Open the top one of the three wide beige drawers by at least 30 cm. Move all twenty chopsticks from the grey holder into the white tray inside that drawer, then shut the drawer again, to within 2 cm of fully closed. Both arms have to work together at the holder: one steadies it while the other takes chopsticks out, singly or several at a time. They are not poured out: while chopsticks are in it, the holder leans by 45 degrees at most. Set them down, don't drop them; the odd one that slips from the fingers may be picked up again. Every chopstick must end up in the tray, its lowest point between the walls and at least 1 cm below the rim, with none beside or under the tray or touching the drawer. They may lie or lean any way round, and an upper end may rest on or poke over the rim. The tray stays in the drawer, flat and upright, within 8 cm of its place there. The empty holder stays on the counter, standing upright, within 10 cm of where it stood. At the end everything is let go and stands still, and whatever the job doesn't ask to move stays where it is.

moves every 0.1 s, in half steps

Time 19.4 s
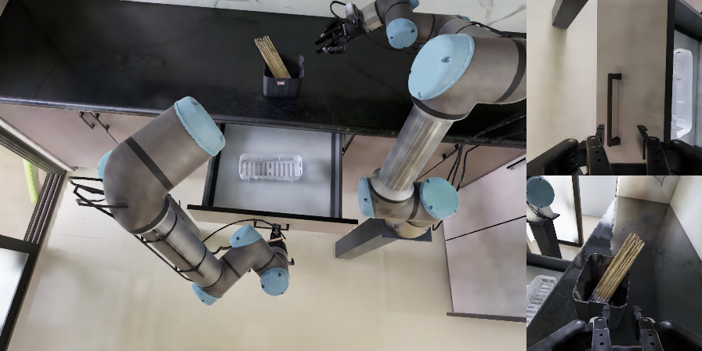C569 R553719454425566501494491599031 L516782303506582557509443581043

R475516511493508507495 L499462494500500500517
R477514509493508507495 L499464494500500500517
R477514509493506507495 L499464494500500500517
R477514509495506507490 L499466494500500500517
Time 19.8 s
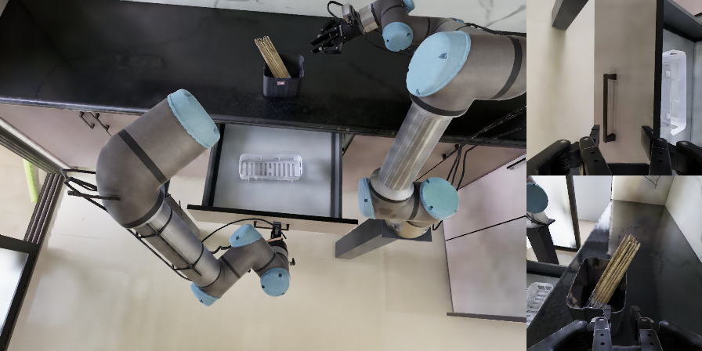C569 R550721455423563502497493600027 L516778303506582557509442581057

R479514509495506507500 L499466496500500500505
R479514509495506507500 L499470496
R481514509495506507500 L499472496
R483512508495506505504 L499474496
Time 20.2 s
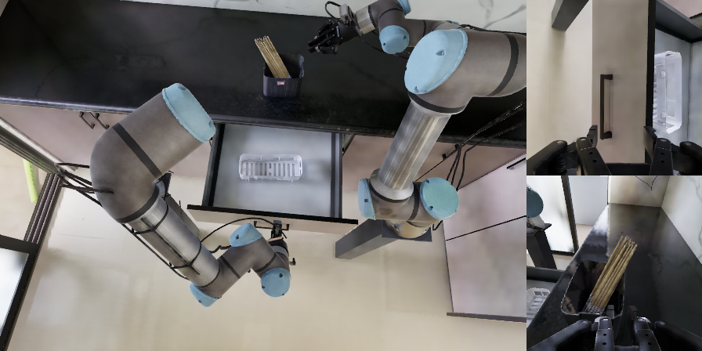C569 R548722457421561503500495600021 L516775303506582557509442581060

R485510508495504505505 L499476496
R487510506497504504505 L499478496
R489508506497504504505 L499480496
R489508506 L499482496
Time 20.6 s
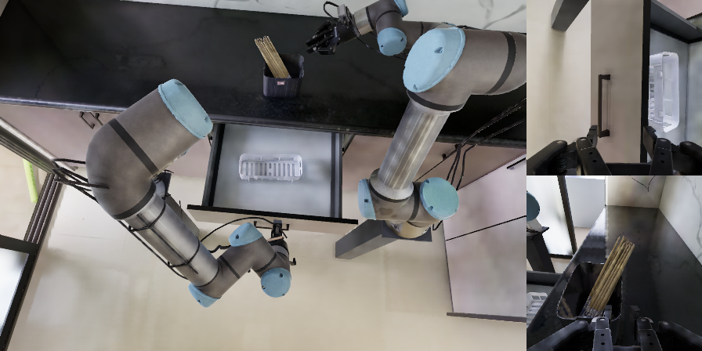C569 R546723457420560503502497600026 L516772303506582557509442581060

R490508503 L499484496
R490508503496502503500 L499486496
R490506503 L499486496
R492506503 L499488496
